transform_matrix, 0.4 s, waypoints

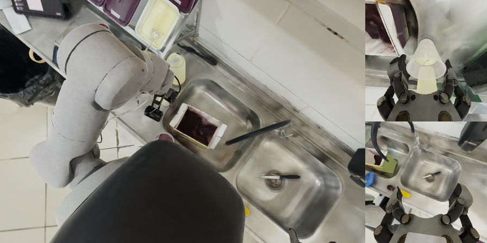R 252 -448 242, 76 31 -58, 38 -93 0, 121. L 331 247 85, 4 0 -100, -23 97 -1, 85. Camera 182 22 936, 13 11 -99, 64 -77 0
right matrix: 0.534 0.378 0.756 0.252 0.218 -0.926 0.309 -0.448 0.817 0.000 -0.577 0.242; gripper: 0.121
left matrix: -0.972 -0.233 0.037 0.331 -0.233 0.973 0.003 0.247 -0.036 -0.005 -0.999 0.085; gripper: 0.085

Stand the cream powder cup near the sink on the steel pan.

left matrix: -0.979 -0.198 0.038 0.292 -0.197 0.980 0.020 0.333 -0.041 0.012 -0.999 0.179; gripper: 0.064
